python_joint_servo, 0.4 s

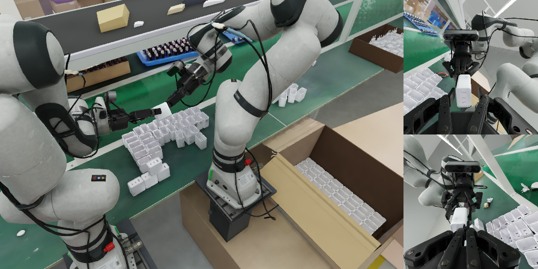R joints 52 -35 -80 -158 26 107 -90, 262 -149 240, -24 93 -30, 74 -2 -67, 3. L joints -27 -8 4 -163 -98 103 111, 247 -112 255, -17 -98 -13, -74 4 67, 56. Camera -465 197 901, 57 -41 -71, -58 -81 0
right.servo_j([0.907, -0.620, -1.397, -2.766, 0.458, 1.860, -1.570])
right.gripper.move(0.003)
left.servo_j([-0.470, -0.138, 0.072, -2.837, -1.707, 1.791, 1.944])
left.gripper.move(0.056)

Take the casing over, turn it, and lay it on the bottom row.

right.servo_j([0.904, -0.620, -1.393, -2.769, 0.459, 1.859, -1.570])
right.gripper.move(0.000)
left.servo_j([-0.475, -0.137, 0.065, -2.834, -1.706, 1.823, 1.941])
left.gripper.move(0.011)
